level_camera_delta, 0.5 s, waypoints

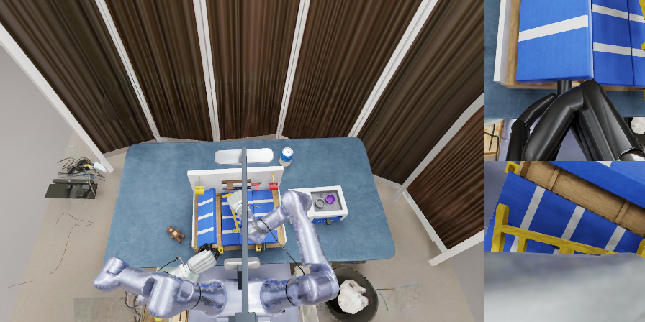R -19 1243 464, -10 98 -17, -50 10 86, 18, tips -17 96 118, -32 112 143, -31 77 88, -46 80 76, -61 81 63. L -141 1266 292, 20 83 52, 96 -27 6, 17, tips 17 95 111, 41 113 137, 32 81 73, 48 82 65, 64 82 55. Camera 1389, 0 86 51, 100 0 0

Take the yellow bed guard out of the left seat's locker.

R506532499502491500482t500500500i500500500m500500500l500500500 L515523501500500501483t500500500i500500500m500500500
